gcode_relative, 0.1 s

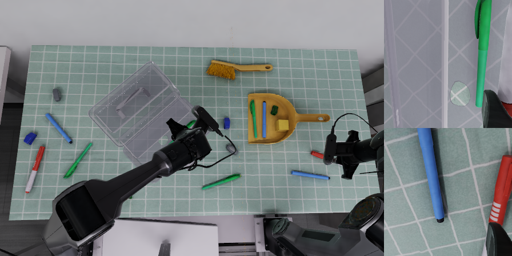R 222 -498 80, -3 -3 -100, 95 -30 -2, 20. L 285 -10 91, 23 11 -97, -71 -66 -24, 15. Camera 147 12 868, 21 -6 -98, -1 -100 6

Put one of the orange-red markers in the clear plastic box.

T1 G91 G1 X-0.3 Y-3.1 Z-0.4 A-0.2 B0.1 C-0.5 S19.2
T2 G91 G1 X0.1 Y-0.3 Z-0.6 A0.0 B0.0 C0.0 S0.0
